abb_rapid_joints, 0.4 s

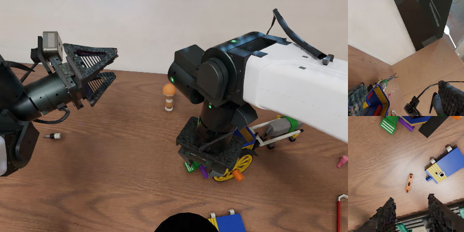R joints 42 94 83 -74 -2 65, 226 -40 177, 4 7 -100, -39 -92 -8, 34. L joints 8 70 31 50 53 -70, 340 155 315, 68 -73 10, -41 -26 87, 77. Camera -25 2 567, 70 4 -71, 9 -100 3
T_ROB_R: MoveAbsJ [42.1,93.9,82.7,-74.0,-2.4,64.6], vmax, fine, tool0;
T_ROB_R: g_MoveTo 34.1;
T_ROB_L: MoveAbsJ [7.7,69.6,30.5,49.7,52.9,-70.1], vmax, fine, tool0;
T_ROB_L: g_MoveTo 77.4;

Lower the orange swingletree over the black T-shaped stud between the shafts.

T_ROB_R: MoveAbsJ [52.9,98.5,69.2,-60.4,-1.0,90.8], vmax, fine, tool0;
T_ROB_R: g_MoveTo 34.5;
T_ROB_L: g_MoveTo 77.9;
